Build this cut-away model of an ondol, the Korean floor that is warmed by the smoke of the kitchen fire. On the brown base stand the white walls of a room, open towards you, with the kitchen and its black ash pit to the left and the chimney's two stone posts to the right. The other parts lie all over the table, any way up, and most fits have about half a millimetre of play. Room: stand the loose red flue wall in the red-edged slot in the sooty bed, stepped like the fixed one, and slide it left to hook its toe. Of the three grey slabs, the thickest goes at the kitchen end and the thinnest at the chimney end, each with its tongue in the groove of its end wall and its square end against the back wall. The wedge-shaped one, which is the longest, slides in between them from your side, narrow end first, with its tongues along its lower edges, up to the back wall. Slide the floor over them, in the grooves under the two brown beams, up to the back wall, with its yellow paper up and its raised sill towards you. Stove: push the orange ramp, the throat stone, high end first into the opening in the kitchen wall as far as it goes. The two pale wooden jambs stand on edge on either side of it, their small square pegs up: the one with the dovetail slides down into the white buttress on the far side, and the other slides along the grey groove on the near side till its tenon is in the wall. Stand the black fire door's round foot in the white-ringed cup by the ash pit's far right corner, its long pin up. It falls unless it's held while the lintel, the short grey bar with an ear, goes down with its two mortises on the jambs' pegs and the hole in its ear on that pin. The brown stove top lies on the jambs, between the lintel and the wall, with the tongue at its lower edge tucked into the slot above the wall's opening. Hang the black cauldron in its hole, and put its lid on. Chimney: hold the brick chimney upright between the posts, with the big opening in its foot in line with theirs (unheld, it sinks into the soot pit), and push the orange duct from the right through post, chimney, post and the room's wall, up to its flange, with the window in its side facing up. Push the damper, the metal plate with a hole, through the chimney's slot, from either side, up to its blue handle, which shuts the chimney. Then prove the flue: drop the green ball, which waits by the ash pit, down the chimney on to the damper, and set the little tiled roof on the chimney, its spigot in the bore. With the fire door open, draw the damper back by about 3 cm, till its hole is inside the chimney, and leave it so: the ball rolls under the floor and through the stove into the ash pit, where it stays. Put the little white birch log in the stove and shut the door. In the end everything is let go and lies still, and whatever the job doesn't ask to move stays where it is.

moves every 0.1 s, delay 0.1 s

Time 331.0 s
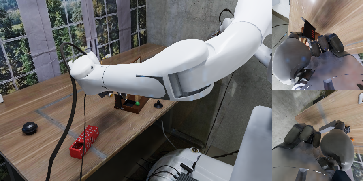C528 R622608586499600502471501404074e675583477 L489606440553585501446533577020e529540350

R489492486500489499490 L499501508499493492490
R489493486500490499490 L499501507499493493490
R481492479500485499490 L497500509498489490490
R485493483500488499490 L499501507498492492490e503508502
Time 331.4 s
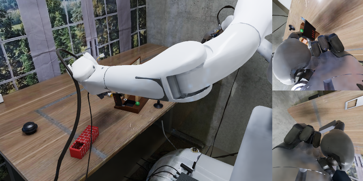C528 R614604579499600502490502401074e681581477 L487605444563577508440542568020e529542351

R485494483500489499490 L501503507498493492490e503510503
R479493479500486499490 L498501509498490490490
R481494480500487499490e517491509 L498500508499491491490
R481495480500488500490e517491512 L499501508499492492490
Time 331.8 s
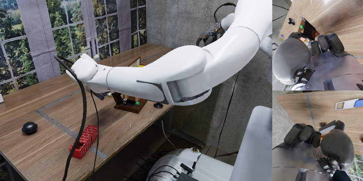C528 R607601572499600502507502400074e685579478 L486606447571569514438551560020e529544352

R478495477499486499490 L498501509498491491490
R479495478499487499490 L499501508498492491490
R478494478500487499490 L499500508499492491490
R475494476500486499490 L498501509498491491490
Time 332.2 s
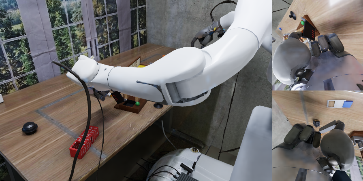C528 R598598564499600502524502403074e689576483 L485605450577560522438560551020e529545353

R475494476500487500490e508493518 L498502509498491491490
R475494476500487500490e508492521 L498501509499492492490
R475496475500487499490 L498501509499492492490
R473496473499486499490 L498501509498491491490
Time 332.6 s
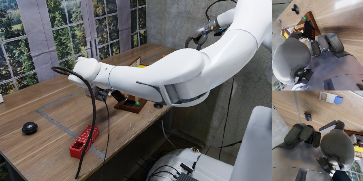C528 R588596555499600502542502409074e691575489 L484606454581551530441569541020e529546354

R482497483499491500490 L499501506499495495490
R483497485500492500490e502494519 L499501505499495495490
R478497479500490499490e501492525 L498501507499493493490
R473496474500487499490 L498502508498491492490
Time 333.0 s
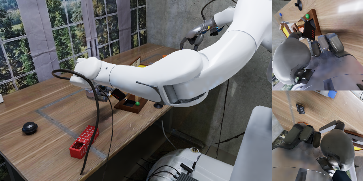C528 R580594547499600501554502416074e690574495 L483606456582543537444576534020e529547355

R481497481500491500490 L499501506499494495490
R482498483500492500490 L499500505499495495490
R477498478500490499490e493493527 L498501506499493493490
R473497474499488499490e490491533 L497501508499491492490
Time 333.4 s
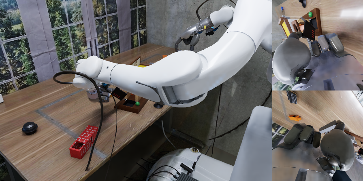C528 R571593539499600501565501424074e687573503 L483606459582536545449581527020e529548356

R482498483500492500490 L498501506499494495490
R481498483500493500490 L498501505499495495490
R477499478500491499490 L497501507499493493490
R473498475500489499490e480492530 L497501507499491492490
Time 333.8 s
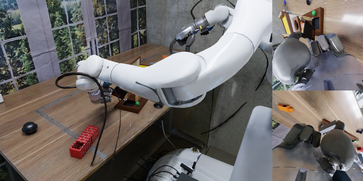C528 R562591531499600501573501432074e682571512 L482607461580529552455587521020e529549357

R481498483500492500490e489488527 L497501504499494495490
R482499484500493500490 L498501504499494495490
R478500479500491499490 L498503506499492492490
R473499474500490499490e472495523 L498503507499491491490
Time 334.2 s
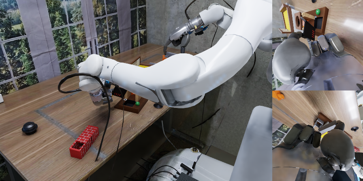C528 R554591523499600501581501441074e675569520 L481607463577523560461591515020e529550358

R481499482500493499490e482492521 L498502504499494495490
R482499483500493499490 L496502503499494495490
R477500479500492499490 L497503505499493493490
R473500474499491500490 L498504506498491492490
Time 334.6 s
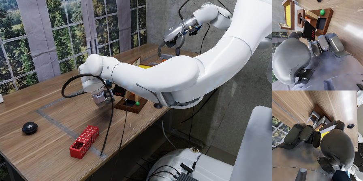C528 R545590515500600501587501450074e666568526 L481608465573516567469595510020e529552360

R481500482500494500490e480494513 L497502503499494495490
R481500483500496500490e478493514 L498502503499495495490
R477501480500496499490 L498505503499492492490
R473500474500496499490 L497505504499491491490
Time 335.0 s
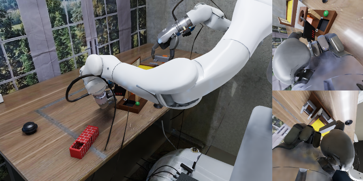C528 R536590507499600501590501457074e656568529 L480609467567511573478597506020e529554362

R482500481 L498504502499494494490
R482501480e476497504 L498506501498494495490e504509506
R477503479e471496503 L497507502498492493490
R473503474 L499508503499491491490
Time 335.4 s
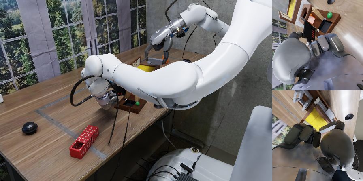C528 R527590500499600501591501458074e644569529 L479611468560507579486599501020e530557365

R483502481 L499506501499494494490
R483504480 L499508500499494494490
R477505479e472497496 L498510500499491493490
R474506472e467495495 L500512500499490491490
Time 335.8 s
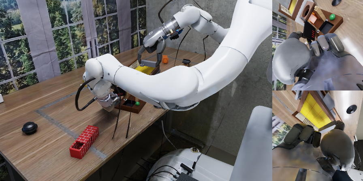C528 R518590491499600500591501458074e633569527 L479614469552503585496600499020e532560367

R483504483 L500509499499494494490e500500499
R483505482 L499504499499498498490e496493495
R478508480 L499503498
R477509476e474495491 L500503498
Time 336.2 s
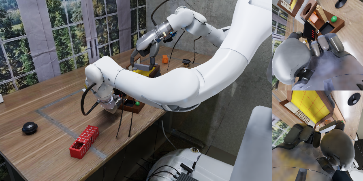C528 R510592483499600501591501459074e623568524 L479615470548501588501600498020e532561368

R483508483e481493497 L499503498
R488510489 L499502498
R490512491 L500502498e496492494
R492513492 L500502498e495491493
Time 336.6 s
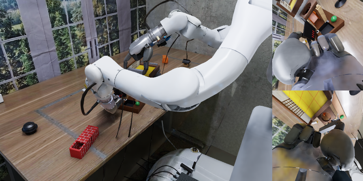C528 R504595478499600501591501459074e617567521 L479615470548500588501600499020e532560367

R494511494 L499504498
R495509495e496497501 L499504498
R496508496e496496503 L499503498
R497507497 L499502498
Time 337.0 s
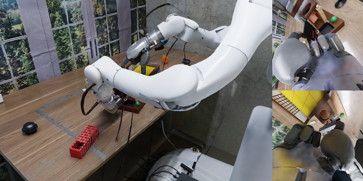C528 R501598475499600501591501459074e615567519 L479615470548501588501600498020e531558366

R497507497 L499502498e496493495
R497507496 L499502498e496492494
R498506497 L499503498
R499504499 L499503498
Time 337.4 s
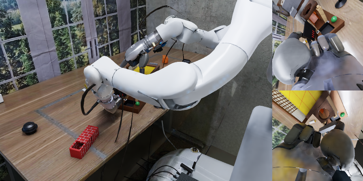C528 R500600474499600501591501459074e613566519 L479615470548501588501600498020e530557365

R500502500 L499503498
L499502498
L499502498
L499502498
L499502498
L499502498
L499502498
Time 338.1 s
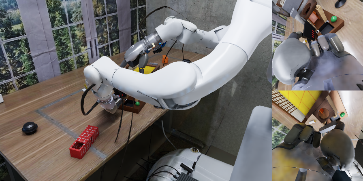C528 R500600474500600501591501459074e613567519 L479615470548501588501600498020e530557365

L499502499
hold
hold
hold
